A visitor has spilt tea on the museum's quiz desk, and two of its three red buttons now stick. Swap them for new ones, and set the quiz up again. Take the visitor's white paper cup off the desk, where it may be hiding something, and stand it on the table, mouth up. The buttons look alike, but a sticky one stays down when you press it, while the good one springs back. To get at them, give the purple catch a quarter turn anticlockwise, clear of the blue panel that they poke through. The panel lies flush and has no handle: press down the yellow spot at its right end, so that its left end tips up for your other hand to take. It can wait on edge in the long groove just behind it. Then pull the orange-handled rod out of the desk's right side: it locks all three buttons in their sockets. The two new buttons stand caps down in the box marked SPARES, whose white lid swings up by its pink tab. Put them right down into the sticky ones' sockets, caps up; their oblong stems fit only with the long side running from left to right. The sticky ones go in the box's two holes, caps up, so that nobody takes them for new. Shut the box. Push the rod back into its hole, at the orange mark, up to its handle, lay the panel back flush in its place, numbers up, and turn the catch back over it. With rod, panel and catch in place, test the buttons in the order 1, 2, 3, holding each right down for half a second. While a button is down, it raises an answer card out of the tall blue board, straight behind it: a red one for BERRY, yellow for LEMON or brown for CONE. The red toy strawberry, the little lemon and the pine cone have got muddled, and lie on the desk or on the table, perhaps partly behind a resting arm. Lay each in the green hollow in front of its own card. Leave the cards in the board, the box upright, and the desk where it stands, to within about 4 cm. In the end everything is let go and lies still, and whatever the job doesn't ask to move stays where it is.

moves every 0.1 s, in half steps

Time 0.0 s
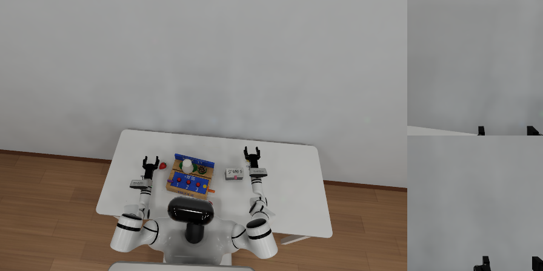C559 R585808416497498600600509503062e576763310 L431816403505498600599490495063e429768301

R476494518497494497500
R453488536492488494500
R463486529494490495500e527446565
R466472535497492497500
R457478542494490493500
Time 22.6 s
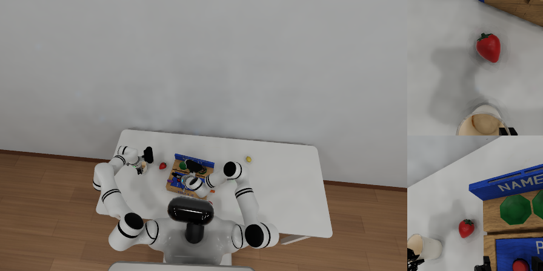C559 R473819373463581545584550479061e543715340 L414833387497599511520512403005e407721332

L500500500
L500500500
hold
hold
R500500500500500500460 L500500500500500500521
R500500500500500500460 L500500500500500500521
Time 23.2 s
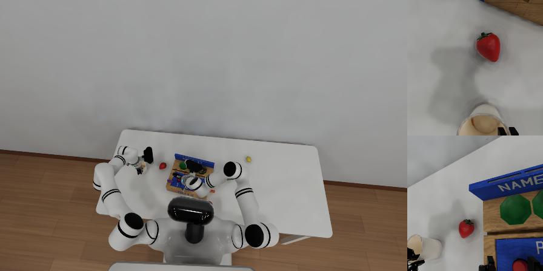C559 R473819373463581545584550479040e543715340 L414833387497599511520512403015e407721332

R500500500500500500460 L500500500500500500517
R500500500500500500469
R500500500500500500481
R500500500500500500495
hold
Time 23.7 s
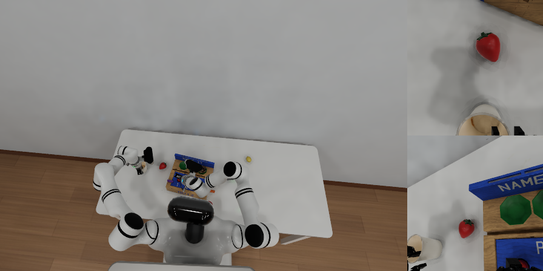C559 R473819373463581545584550479000e543716340 L414833387497599511520512403025e407721332

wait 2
R500504500
R500510500
R501512498
R501514498
R501514498
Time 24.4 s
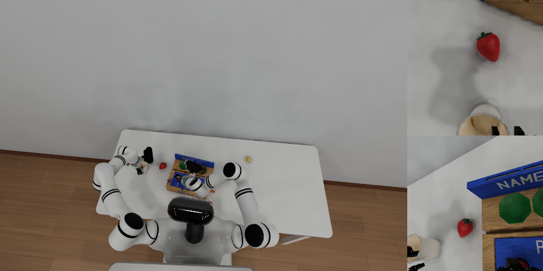C559 R473821373463581545584550479000e542717340 L414833387497599511520512403025e407721332

R503514499
R503512499
R502512501
R500512500
R501514498
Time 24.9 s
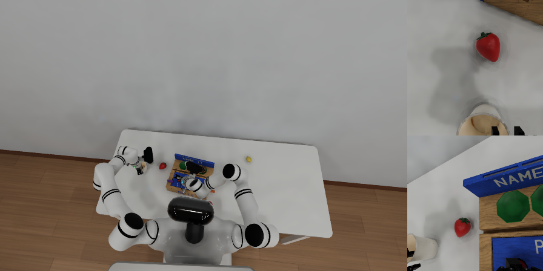C559 R473824373463581545584550479000e542720339 L414833387497599511520512403025e407720332

R501514498 L502474496
R501514498 L503448493
R502514501 L522442490499508502500
R503514499 L542454484497514501500
R503510499 L544470485498514499500
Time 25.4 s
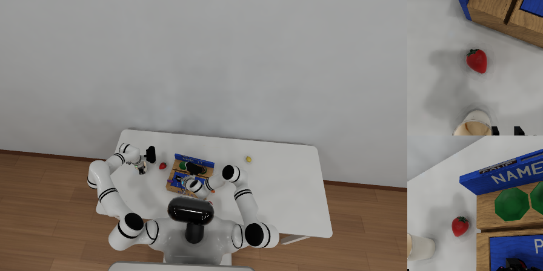C559 R473827373463581545584550479000e542722339 L421824383498600509514510401025e405713332

R503506499 L542482484497514501500
L554488478495518502500
R503502499 L568490476496520500500
R505488498 L571492475496520500500e515504511
R508474497 L569494474496520500500e518506513
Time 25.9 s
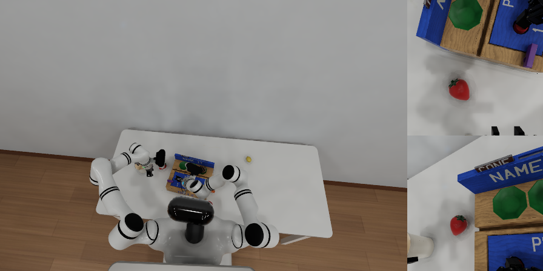C559 R473827372463582545584550478000e543722339 L435821378499600506499506400025e408711335

R508464501 L567496473496520500500
R526474501 L567494473496520500500
R544486496 L571492475496520500500
R553496494 L569494474494520499500
R556502493 L571494475494520499500
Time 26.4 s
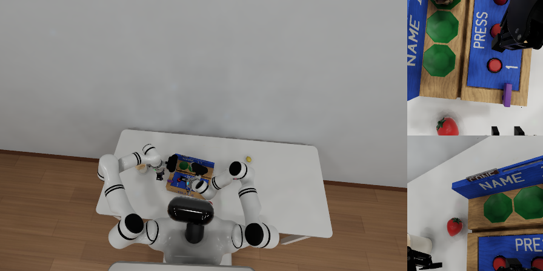C559 R481823370463581545584550479000e550719341 L451819371499600502483502401025e415711339

R557508491 L572494473496520500500
R540506494 L550496481498514499500
R518512499 L521498492498508499500
R504520502
R503524499
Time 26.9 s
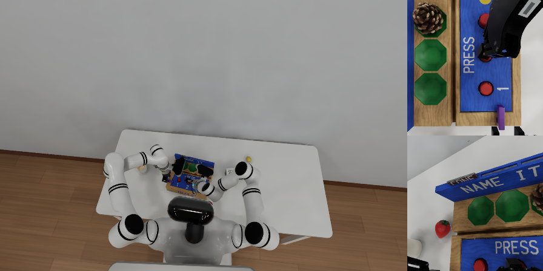C559 R487826369463581545584550479000e556721341 L459819368500600500475500403025e419711341

R501518498
R501508498
hold
R503480497
R508462497
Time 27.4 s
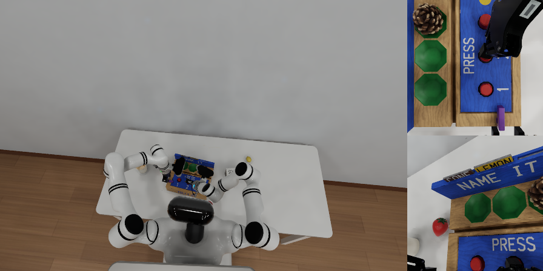C559 R488827368463582545584550478000e556722341 L459819368500600500475500403025e419711341

R535464496
R562480493
R553496494e556504497 Le496510498
R546504495e553512494 Le496510498
R551508490 L497504497
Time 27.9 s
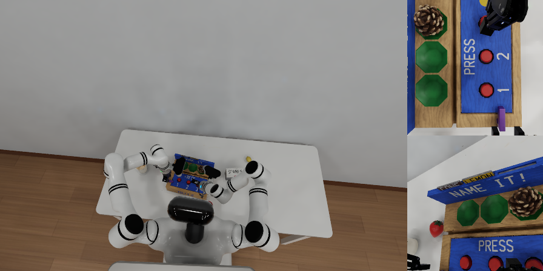C559 R496822366462581545584550480000e566720341 L459818368500600500475500403025e419712341

R543520493
R517524501
R501520503
R499518497
R501508498
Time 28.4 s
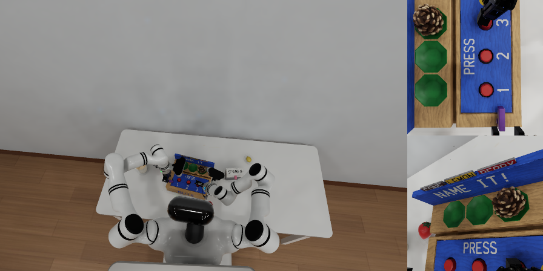C559 R502827366463581545584550479000e571724340 L459819368500600500475500403025e419712341

R502502496
R503478497495498498500
R506458496493496497500
R502462505e509464504
R515478500489494495500e507446503
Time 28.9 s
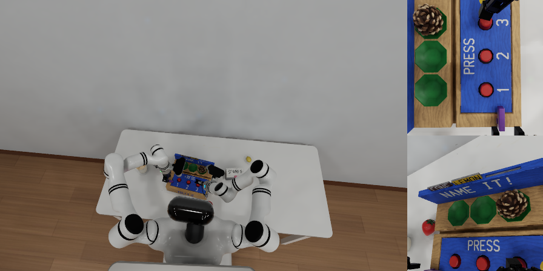C559 R502822365463583542585548479000e571718341 L459819368500600500475500403025e419712341

R529488489473492492500
R521482507485494495500
R510476516490496498500
R517488497484492493500
R515482507485494493500
